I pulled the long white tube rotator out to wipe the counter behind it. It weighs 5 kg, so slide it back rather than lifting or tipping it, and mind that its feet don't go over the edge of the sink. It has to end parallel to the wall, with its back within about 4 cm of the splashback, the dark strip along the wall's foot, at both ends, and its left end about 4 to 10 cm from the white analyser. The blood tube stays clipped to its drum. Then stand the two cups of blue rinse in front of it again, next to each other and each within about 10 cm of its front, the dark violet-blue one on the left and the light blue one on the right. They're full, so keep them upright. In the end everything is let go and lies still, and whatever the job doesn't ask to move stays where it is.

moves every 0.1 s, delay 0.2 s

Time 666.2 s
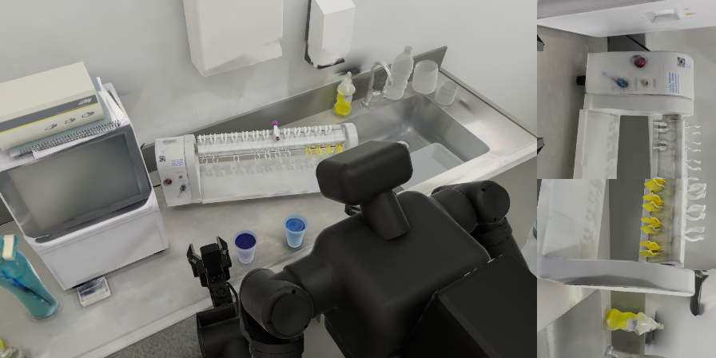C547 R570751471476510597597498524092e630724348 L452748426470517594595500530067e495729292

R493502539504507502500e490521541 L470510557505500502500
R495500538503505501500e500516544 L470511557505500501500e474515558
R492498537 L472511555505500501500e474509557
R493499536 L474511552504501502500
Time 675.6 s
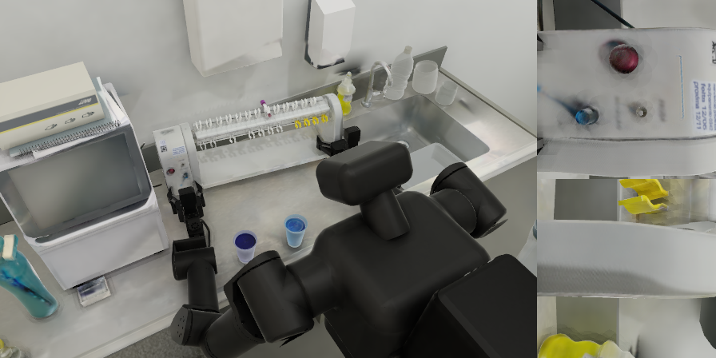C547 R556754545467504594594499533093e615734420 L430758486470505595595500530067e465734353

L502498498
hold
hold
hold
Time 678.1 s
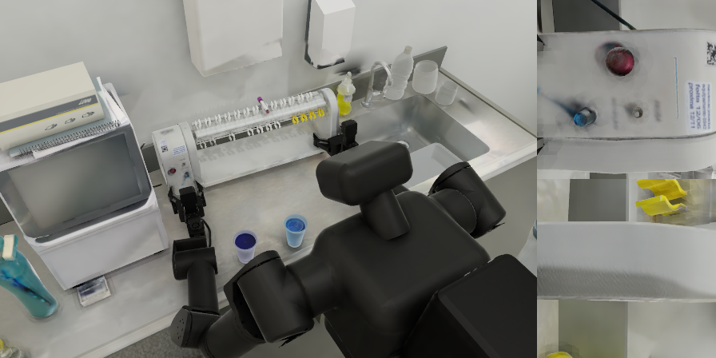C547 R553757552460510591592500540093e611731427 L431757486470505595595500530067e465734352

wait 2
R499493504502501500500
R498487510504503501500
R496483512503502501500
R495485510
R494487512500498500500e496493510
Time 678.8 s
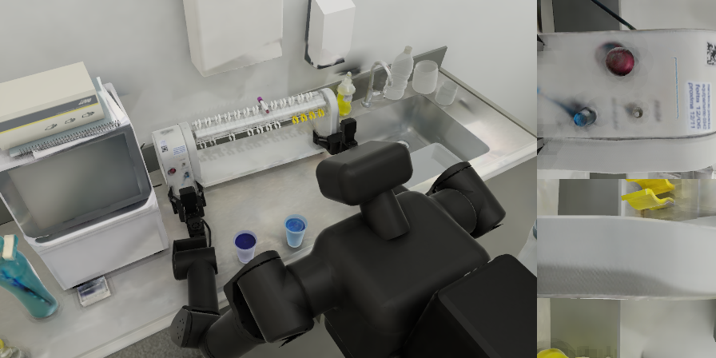C547 R552755554463507592593500537094e610731428 L431757486470505595595500530067e465734352

R492487516501497500500
R489489521500495500500e487487520
R490485522
R492490516501498500500e488489515
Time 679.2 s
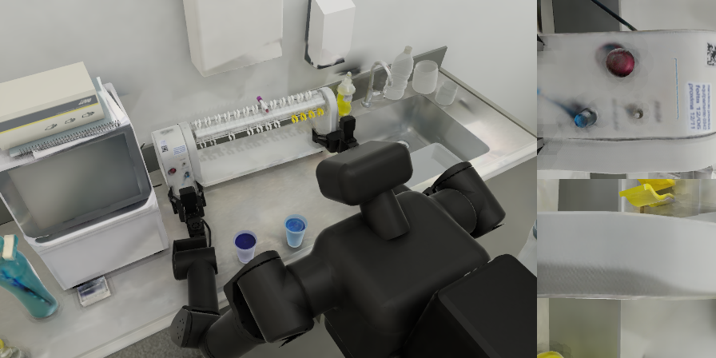C547 R552755556462509592592500539094e609730430 L431757486470505595595500530067e465734352

R489492520500496499500e483485520
R490489522
R492492515500498500500
R492493513
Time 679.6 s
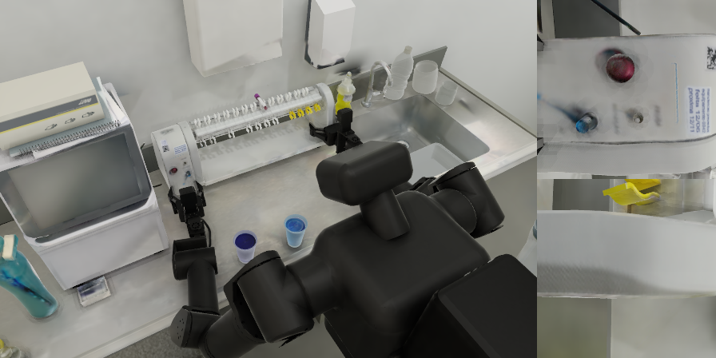C547 R549753563458510590590500543095e604725437 L431757486470505595595500530067e465734352

R491494514500497500500e485483517
R489495517500496499500e479477522
R491493519500497499500
R494493509e486486511
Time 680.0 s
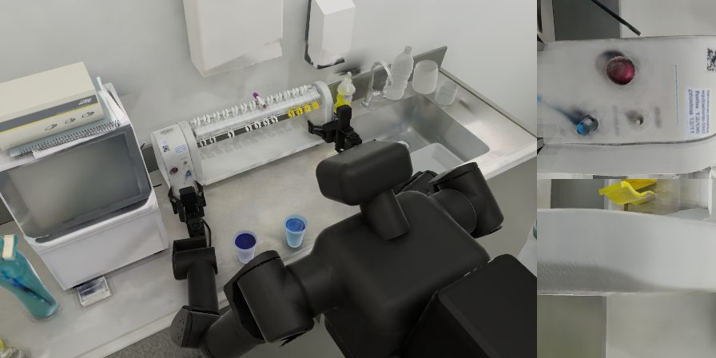C547 R547752567455510589589500545094e601722440 L431757486470505595595500530067e465734352

R496496510e491490508
R495495512
R494498516e485485512
R500500500
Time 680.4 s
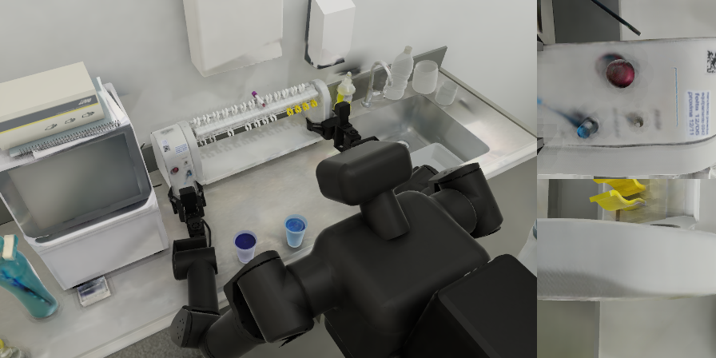C547 R546751568453510588588501547094e599720442 L431757486470505595595500530067e465734352

R500500500500500500500
R500500503
R498498502
hold
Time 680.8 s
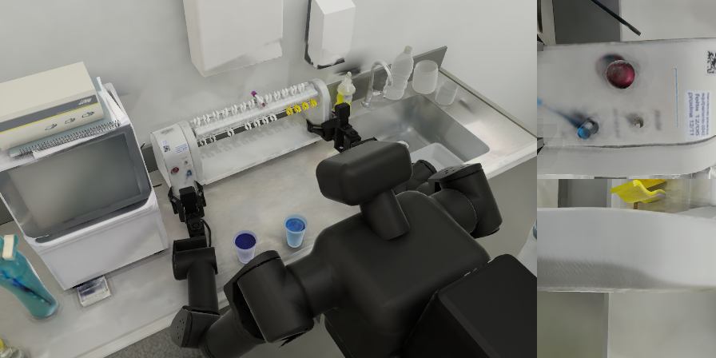C547 R547754569453511588588500547093e595717445 L431757486470505595595500530067e465734352

hold
hold
hold
R504498491 L502498495
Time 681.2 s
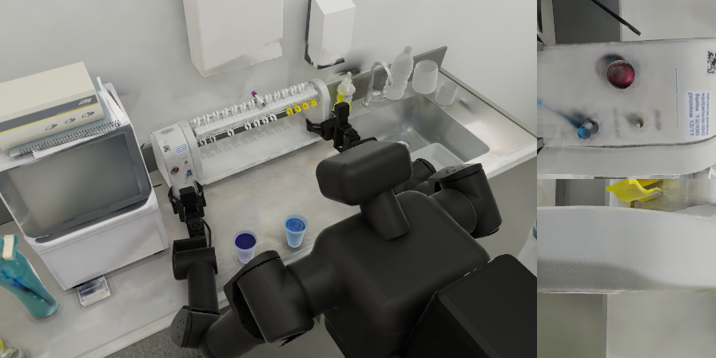C547 R546754570454511588588501547093e596717444 L431757486470505595595500530067e465734352

R509497483 L505497490499501500500
R522500465 L510495480498501500500
R529501451 L512494473497501500500
R531501438499499499513 L518492464497501499500
R529502432499498498513 L521491458496501499500
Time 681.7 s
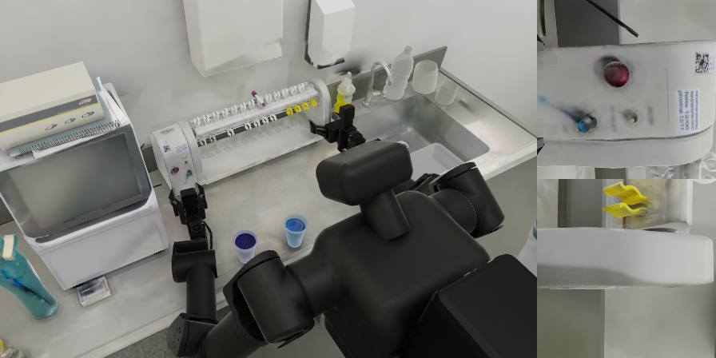C547 R550751561454510588589502546093e609725435 L433755481470506595595500530067e463734345

R519504427498495497510 L524490454495502499500
R510506424496493496500 L524490452495503499500
R503506422496492496500 L525490451496503499500e497487449
R500506422496491496500e541489457 L527492452495502499500e500484451
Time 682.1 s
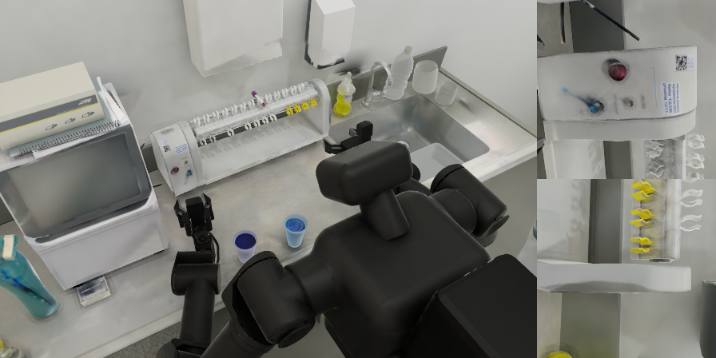C547 R559749535450512586587501550106e633730416 L440750465472512595596500529067e459731327

R498508422495491496500e536485459 L528494452495502498540
R498506423495491495500 L529494453495503498540
R498505423496491495500 L531496454494502499530
R498505422496491496500 L533497455494503499512
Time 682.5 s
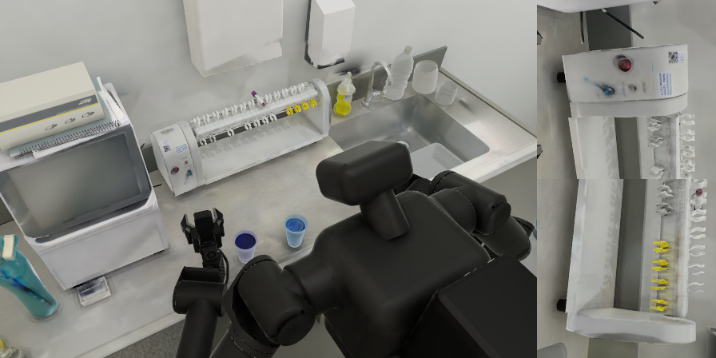C547 R557750504441519579580500560106e649725400 L450746446474518595597500526085e457724308

R498506421495491496500 L535499455495503498500
R498505422495491496500 L535500455495503498500e504471465
R495504424496491496500e519474471 L537504458494504498500e506473469
R492505425495491496500e514477474 L536506460494503498500
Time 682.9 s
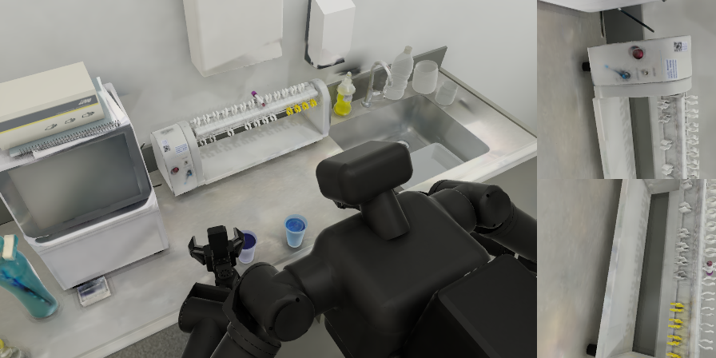C547 R555751474433526570572499569106e660715388 L462743428477524594597501523106e455713294

R481507432495491497500 L534513470495503499500
R471508439496491498500 L533520478495503498500
R461507453498491499500 L528524488496503498500
R455505463499492500500 L523523495497502498500
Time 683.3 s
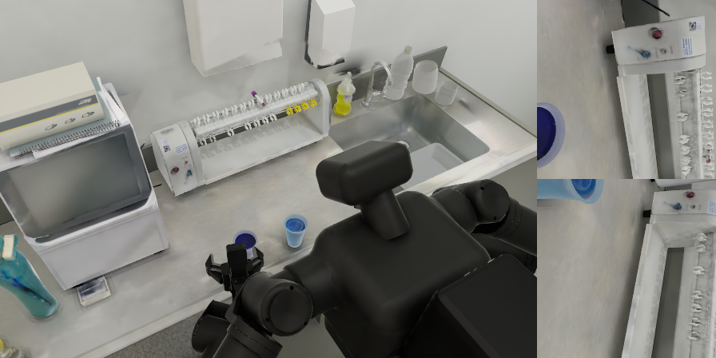C547 R549753447427533560563499578106e664709380 L475746415482530594598502519106e457705285

R462501477500494501500 L515519500
R471500486499496501500 L511513502499501499500
R485501494 L506507501
R495500498 L502501501
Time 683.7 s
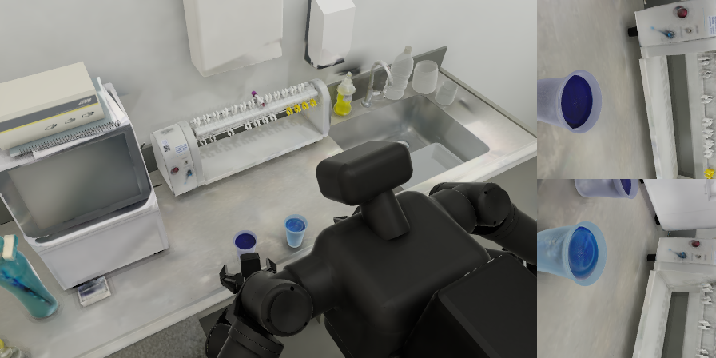C547 R534755434421534552555500584106e658716379 L483754412485535593599501516106e461708284

hold
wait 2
R494504503 L499502508
R489506507 L498505515
R480507513 L496507525
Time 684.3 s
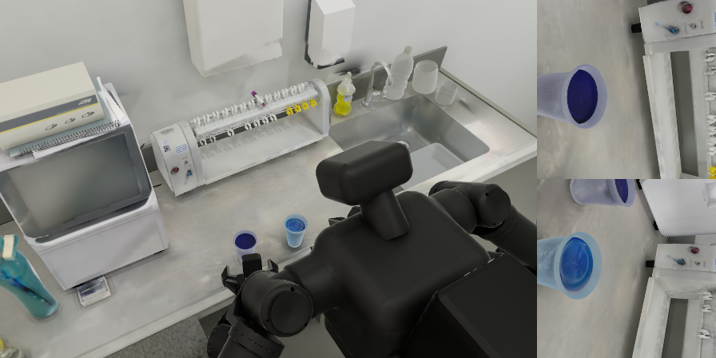C547 R531755433421534551554500584106e655719380 L484756413485535592599500515106e462710285

R474509516 L495508532502500500500
R471509518 L494508536
R471509519 L494509536
R477507516501500501485 L496505530501499500485
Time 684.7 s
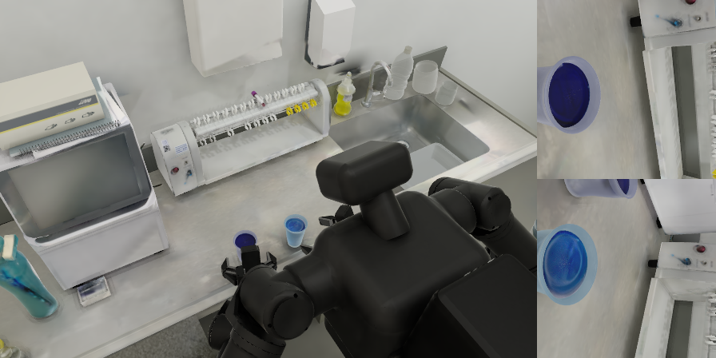C547 R524759438421535551554500584106e648726382 L483759422486535593599500515106e465718291

R482505512501500501485 L497503524501499500485
R490503505500500500460 L499502513501500500460
R496500502500500500460 L499500505501500500460
R499500500500500500468 L500500501500500500468
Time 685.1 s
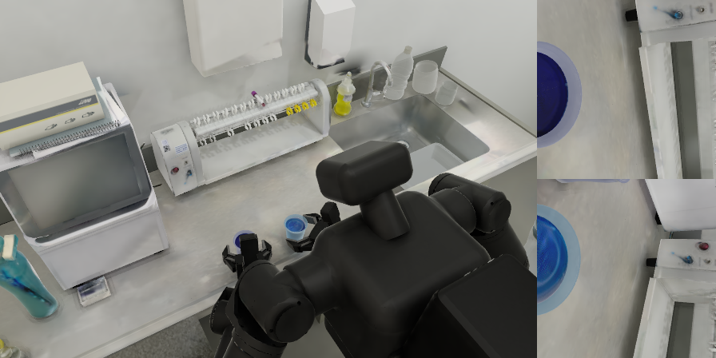C547 R516762444421534551554500584090e640732385 L481762433485534593599500516090e468726299

R500499500500500500486 L500500500500500500486
R500500500500500500491 L500500500500500500491
R500500500500500500491 L500500500500500500491
R500499500500500500491 L500500500500500500491
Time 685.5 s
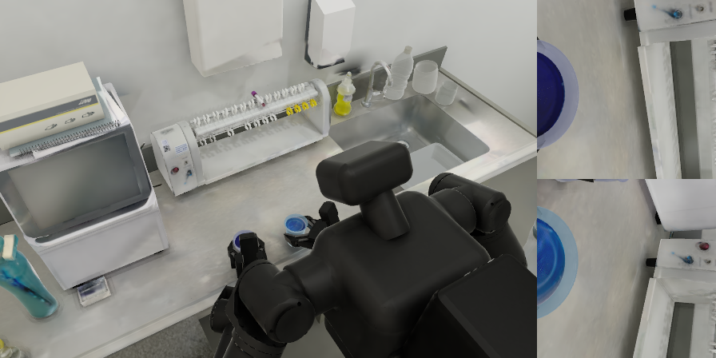C547 R515763444421534551554500584062e639733385 L481762433485534593599500516062e468727300

R500492500 L500493500
R500486500 L500486500
R499480501 L500480500
R500479501 L499480500e500498497
R500485501 L499487500e502500498
R500493502 L499494500
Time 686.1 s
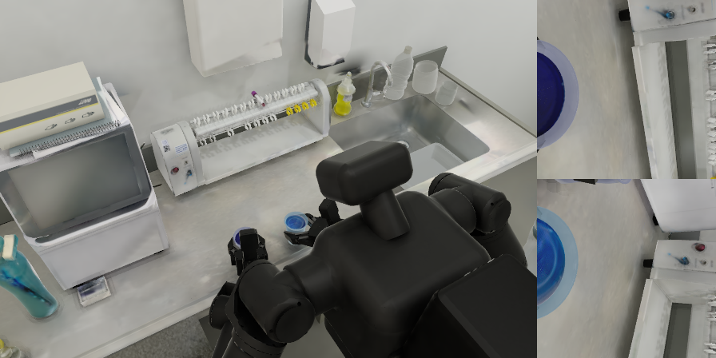C547 R515758444421535550554500584062e639733385 L481758433485534593599500516062e467726300

R500498501
R500498501
R500498501
R500498501
R500498501
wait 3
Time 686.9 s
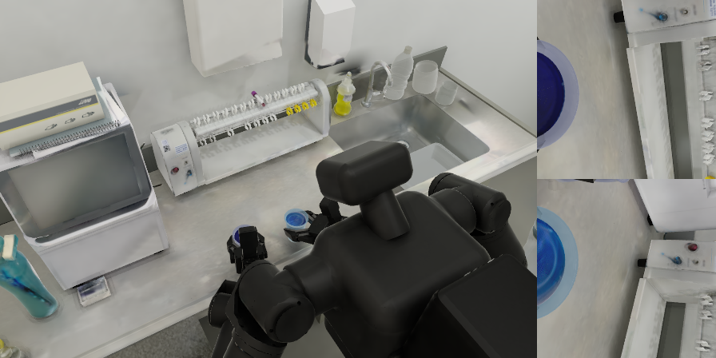C547 R515756444421535551554500584062e639733386 L481755433485534593599501516062e467726299

hold
R498500504 L498500507
R497500507 L495500513
R495501512 L489500525
R493501515500501500490 L486500533
R491501521 L482498543
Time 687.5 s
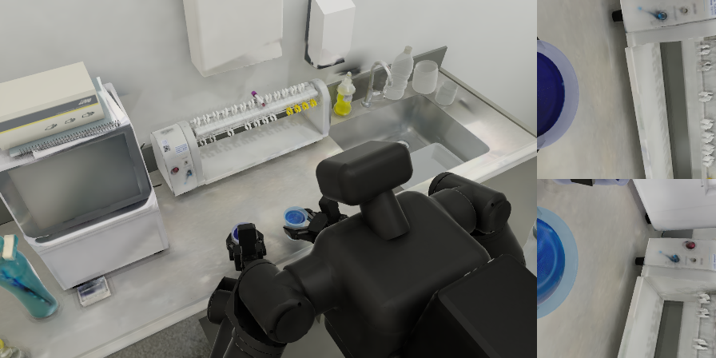C547 R514755446421534551554500584062e638734387 L480756437485534593599500516062e468728303

R489501524500502500490 L480498550
R487500529 L477497554
R485499531500502500490 L477496554
R485499535500503500490 L477496554
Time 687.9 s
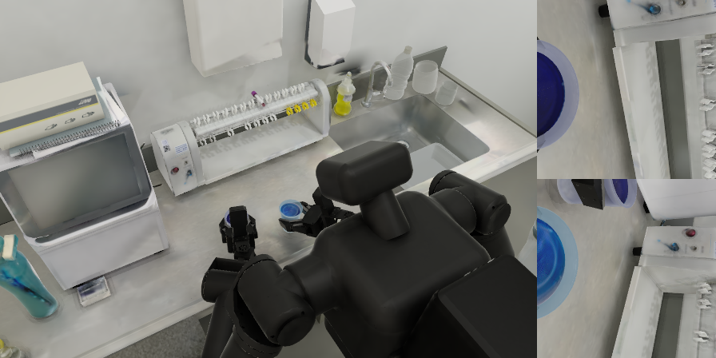C547 R511756454422534552555500583062e632736391 L474757453485535593599500516062e468734317

R484499535 L478496554e503506552
R484499534500502501490 L479497550e504502549
R485499535501503501490 L481496546
R484500534 L485499534
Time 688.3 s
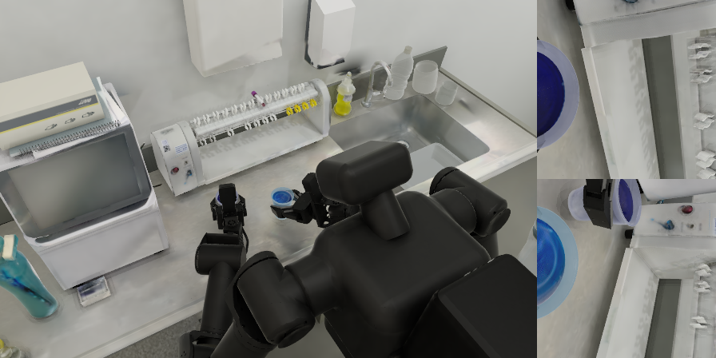C547 R506756466423535554558500582062e624739397 L467757471486535593599500515062e468737334

R484499534500502500490 L491501523
R483499533 L495506513
R480499530500502500490 L497508508
R477500526 L498510504
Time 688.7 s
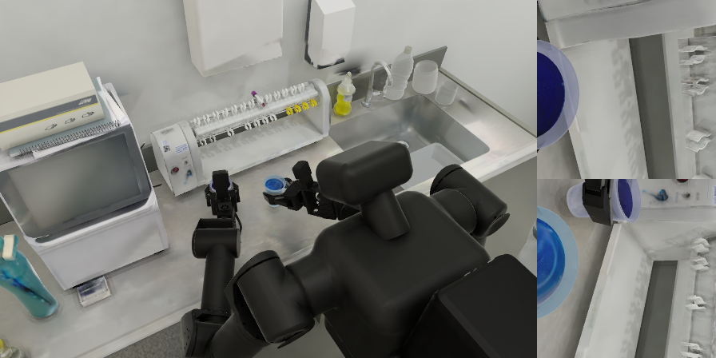C547 R500756481425534557560500580062e614740405 L461758485485534593599500516062e469736348

R474499523e476494523 L499511502
R473500519500501501490e478493524 L500508501
R473501517 L500503501e494497501
R474502510 L500500501500500500526e492496501
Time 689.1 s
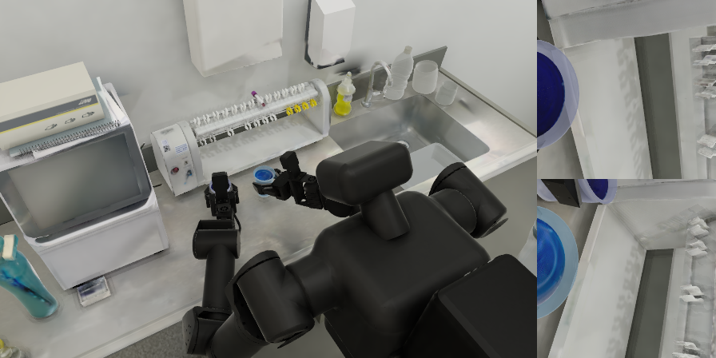C547 R493756490426534558562500579062e606739412 L460761487485534593599500516062e469736350

R477502507 L497500500500500501526
R484503505e490493514 L497501499500500501521
R488505503e496493515 L498503499499500501507
R494507502 L500501492
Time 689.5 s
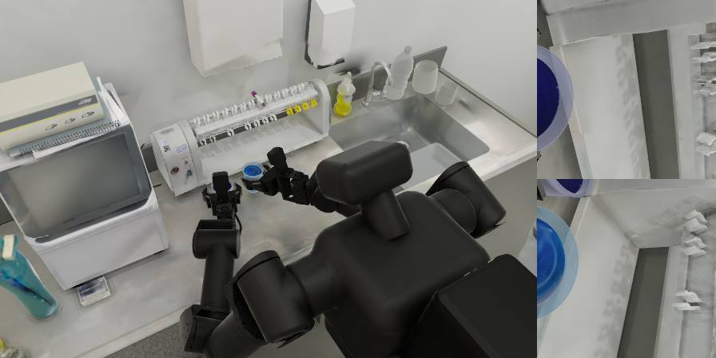C547 R483757496427534559563501578062e597737418 L461761487485533593599499516083e468736350

R496507501 L502498486
R497508500 L505495476
R497508499 L505493469
R497509498e502496509 L505493464
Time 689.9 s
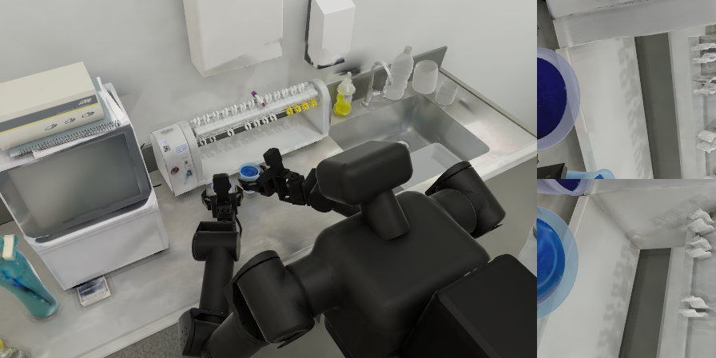C547 R481759497427534559563500578062e596735422 L461761485485533593599500516087e467736348

R498509499e503495510 L506494463
R500507501 L506494463
R500503500 L507494464
R500501499500500499526 L505495471
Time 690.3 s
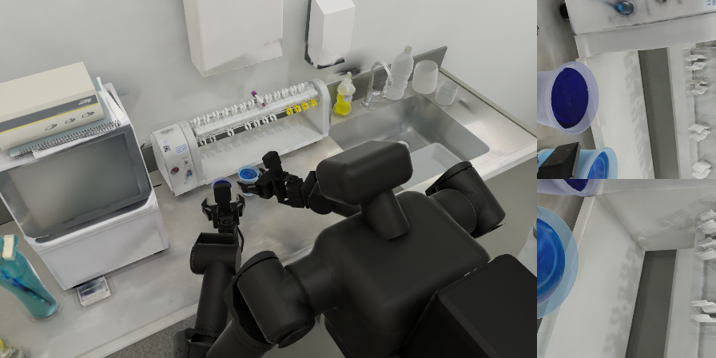C547 R480762497427534559563501578062e596734424 L463757471485533593599500516087e465735334

R500501499500500499526 L504498478
R499501499500499500521e503496507 L502500488
R500504499500499500506e503497507 L501501495
R501503501
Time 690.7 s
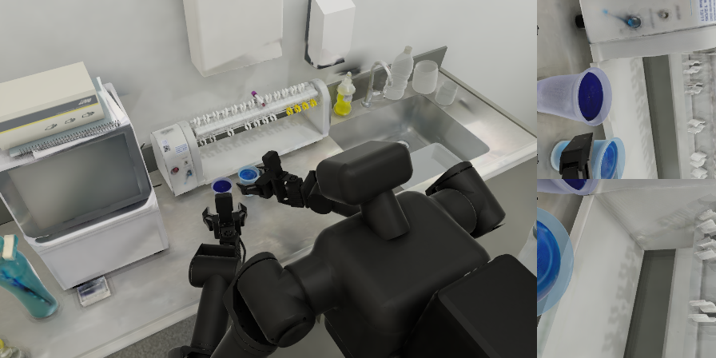C547 R480762497426533559563501578084e596734424 L465755461485533593599500516087e464734324

hold
hold
hold
hold
